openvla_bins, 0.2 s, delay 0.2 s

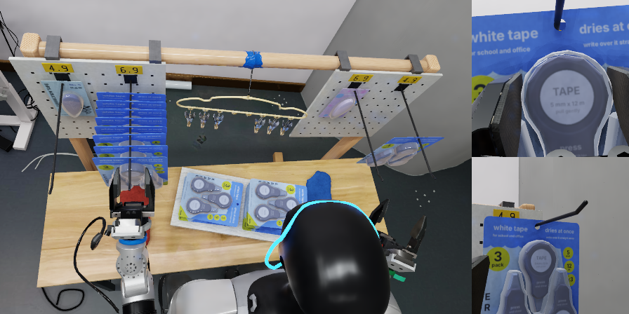R 352 116 714, 41 -90 -15, 91 41 0, 80. L -191 31 630, 5 -98 -18, 98 1 19, 46. Camera 939, 19 -41 -89

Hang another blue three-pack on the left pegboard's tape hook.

128 128 128 128 128 128 255 127 124 130 128 128 128 88
